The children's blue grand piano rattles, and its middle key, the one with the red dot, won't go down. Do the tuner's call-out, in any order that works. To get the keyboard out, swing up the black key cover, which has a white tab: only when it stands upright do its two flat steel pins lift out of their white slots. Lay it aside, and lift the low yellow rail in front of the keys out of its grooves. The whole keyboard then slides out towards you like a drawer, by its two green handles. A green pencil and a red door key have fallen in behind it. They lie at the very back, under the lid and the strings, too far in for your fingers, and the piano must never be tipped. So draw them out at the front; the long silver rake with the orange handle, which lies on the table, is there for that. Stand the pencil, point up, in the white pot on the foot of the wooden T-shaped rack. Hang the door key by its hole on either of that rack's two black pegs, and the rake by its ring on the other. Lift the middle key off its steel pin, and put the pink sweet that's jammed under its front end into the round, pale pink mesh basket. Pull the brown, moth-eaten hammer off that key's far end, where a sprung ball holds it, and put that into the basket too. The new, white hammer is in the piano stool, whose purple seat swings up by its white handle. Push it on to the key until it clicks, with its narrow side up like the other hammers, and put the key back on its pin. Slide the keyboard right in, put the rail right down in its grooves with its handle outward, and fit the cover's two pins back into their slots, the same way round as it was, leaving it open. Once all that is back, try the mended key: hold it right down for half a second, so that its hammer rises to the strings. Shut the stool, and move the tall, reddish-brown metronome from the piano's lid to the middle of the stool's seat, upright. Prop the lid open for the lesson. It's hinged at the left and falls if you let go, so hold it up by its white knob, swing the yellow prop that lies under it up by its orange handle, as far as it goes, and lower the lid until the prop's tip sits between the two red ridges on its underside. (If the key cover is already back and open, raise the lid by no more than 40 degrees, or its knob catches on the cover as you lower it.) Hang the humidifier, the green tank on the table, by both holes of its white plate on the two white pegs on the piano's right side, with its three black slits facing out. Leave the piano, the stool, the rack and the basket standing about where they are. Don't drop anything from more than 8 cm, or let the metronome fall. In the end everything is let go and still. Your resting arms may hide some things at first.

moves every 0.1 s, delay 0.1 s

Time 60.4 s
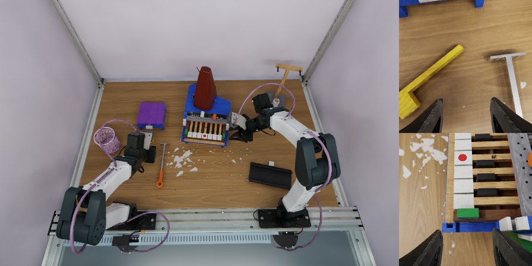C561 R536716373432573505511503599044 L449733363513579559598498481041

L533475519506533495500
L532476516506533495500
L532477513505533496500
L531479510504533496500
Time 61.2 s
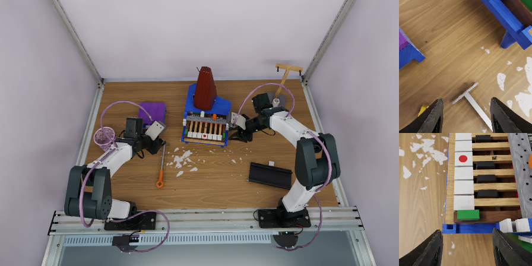C561 R536716373432573505511503599044 L462727371543576548576498435041

L529481502501533495500
L529480502501532494500
L528481500500532494500
L529481498499532494500
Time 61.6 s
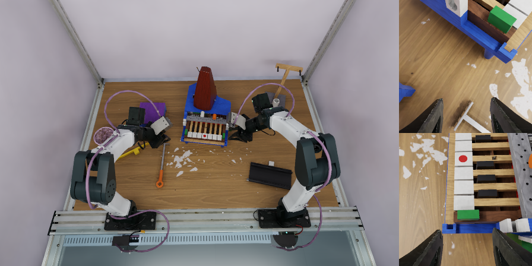C561 R536716373432573505511503599044 L469725375555575535555498417041

L529481497499533494500
L529481495499533494500
L524483491498525494500
L524483489497524494500
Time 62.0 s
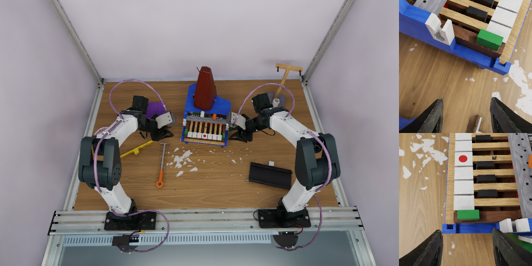C561 R536716373432573505511503599044 L473723379563575520531500405041

L522483487496522494500
L522482491497521493500
L519484490497516493500
L518485487496514493500
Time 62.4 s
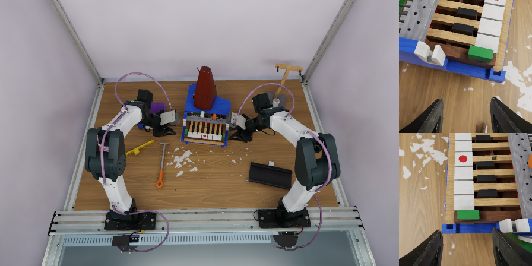C561 R536716373432573505511503599044 L478721380566575507510501401041

L517483489496514494500
L519482493496514493500
L519482493496515493500
L518483490495513493500
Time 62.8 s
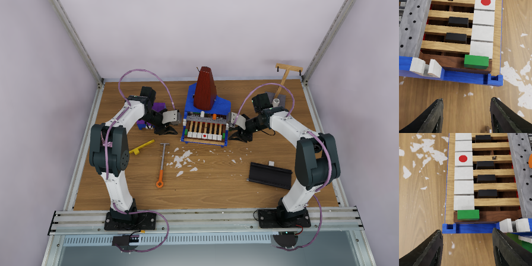C561 R536716373432573505511503599044 L480721380566575500499501400041

L515484488495510494500
L513484487495507494500
L511484488495504494500
L510485490495503494500
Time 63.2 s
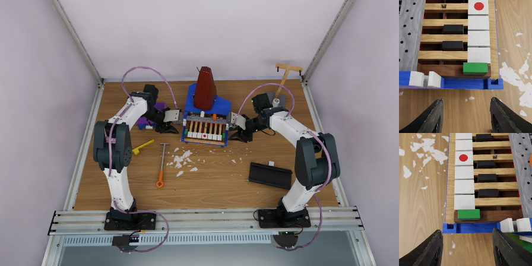C561 R536717372432573505511503599044 L482720380566575495491501400041

L510485492495502494500
L510485492496502494500
L510487493496501494500
L507491493496501495500
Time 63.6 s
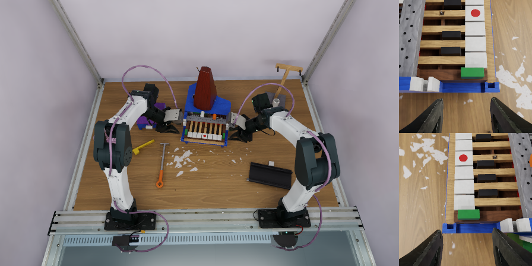C561 R536717373432573505511503599044 L483719379568573493489500401041

L504494495497500497500
L501496498
hold
hold
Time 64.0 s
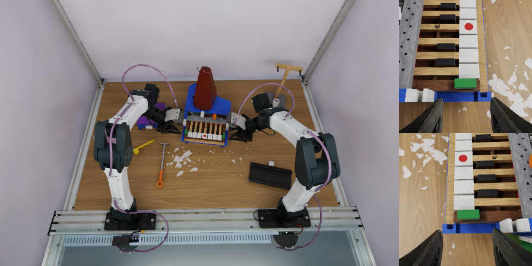C561 R536716373432573505511503599044 L485716378570570490489497401041

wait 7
R495504500501500500500 L504506500501500500500
R491508501 L508509499
R488510501503500500500 L511513497502501500500
R490512501 L512514495
R493514501 L510513496
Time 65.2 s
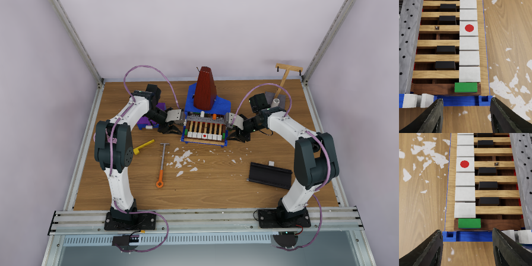C561 R533717373431572505509501600044 L486718377571570490488498401041

R496514501 L508510499
R496515502 L507510499
R496516501499502498500 L507511498
R497516501499502497500 L508513497
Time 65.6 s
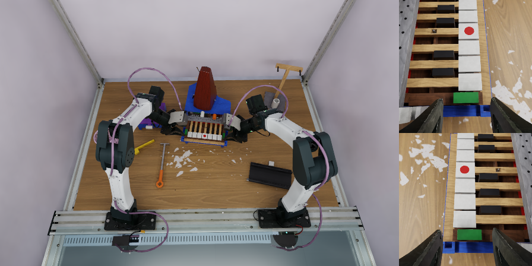C561 R530718373430571506509500600044 L488720377571570490488499401041

R499515500499502497500 L506511497
R501512500500503498500 L504510498
R502509500500503498500 L502508498
R503509500500502498500 L501508498
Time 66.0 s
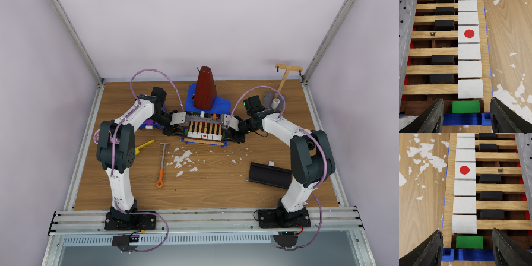C561 R529720373430572505508501600044 L490721377571570491488499401041

R503508499500502498500 L500508497
R503508499 L500508497
R503507499 L500507497
R502504499 L500505498
